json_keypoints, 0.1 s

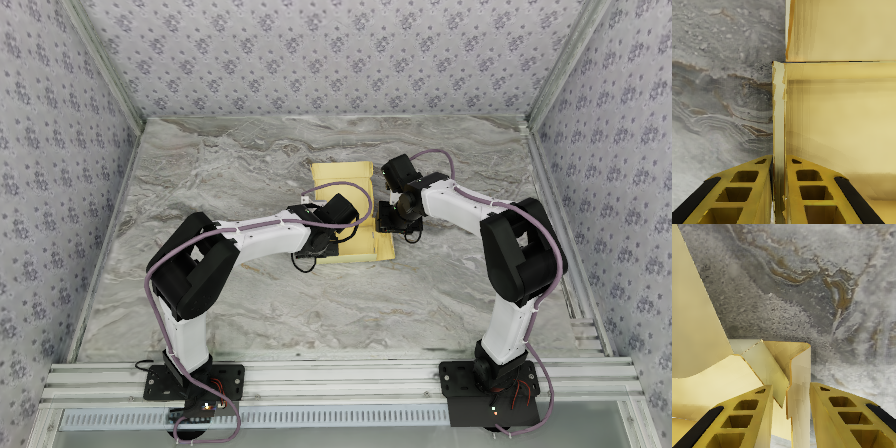R 347 -120 44, 24 19 -95, 3 -98 -19, 24. L 305 58 33, 41 4 -91, 5 -100 -2, 6. Camera -186 15 942, 52 -1 -86, -1 -100 0
{"right": {"points": [318.5, -143.4, 157.8, 346.3, -98.8, 47.8, 347.5, -141.7, 39.3]}, "left": {"points": [255.6, 53.8, 142.5, 305.8, 45.6, 33.0, 304.6, 71.3, 33.6]}}

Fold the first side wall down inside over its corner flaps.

{"right": {"points": [313.7, -152.5, 155.9, 340.4, -108.0, 45.5, 341.9, -150.6, 37.3]}, "left": {"points": [255.6, 54.0, 142.5, 305.7, 48.5, 33.1, 304.8, 68.5, 33.5]}}
